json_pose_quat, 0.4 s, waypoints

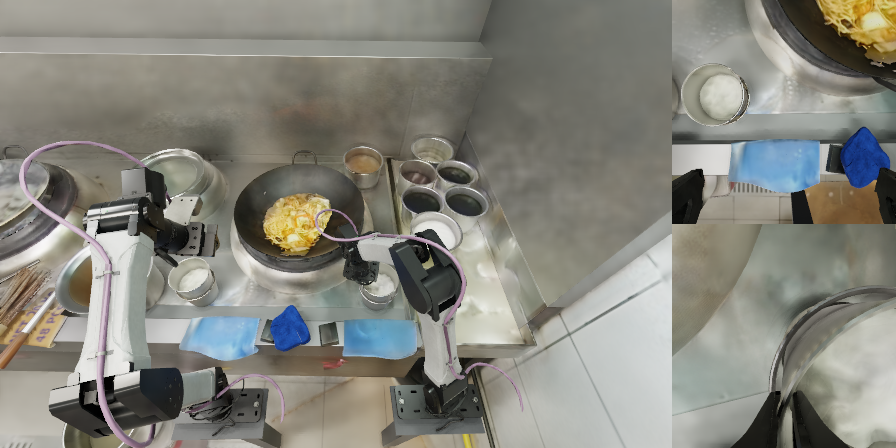R 359 -109 65, 23 -14 -96, -26 -96 8, 6. L 276 299 366, 46 -2 -89, -3 -100 1, 90. Camera -128 -9 917, 64 -2 -77, -2 -100 1
{"right": {"position": [0.359, -0.109, 0.065], "rotation": [0.056, 0.983, -0.123, 0.122], "gripper": 0.006}, "left": {"position": [0.276, 0.299, 0.366], "rotation": [0.007, 0.971, -0.015, 0.237], "gripper": 0.090}}

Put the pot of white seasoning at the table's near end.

{"right": {"position": [0.372, -0.104, 0.124], "rotation": [0.050, 0.981, -0.124, 0.139], "gripper": 0.000}}
